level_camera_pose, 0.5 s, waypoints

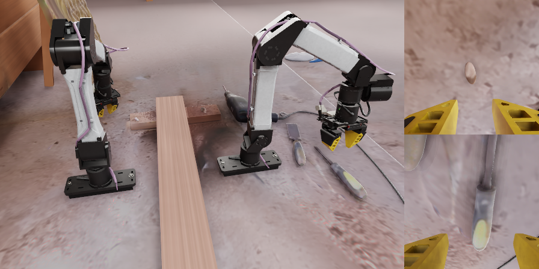R 414 530 689, 3 98 -18, 96 2 29, 57. L -375 575 959, -16 97 16, 73 1 68, 30. Camera 632, 0 58 82, 100 0 0
R604633422503598482596502529057 L406644490484597516573501568030

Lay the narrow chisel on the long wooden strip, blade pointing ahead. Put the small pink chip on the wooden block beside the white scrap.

R606631419506598480596500529058 L403641491479596520572501570031
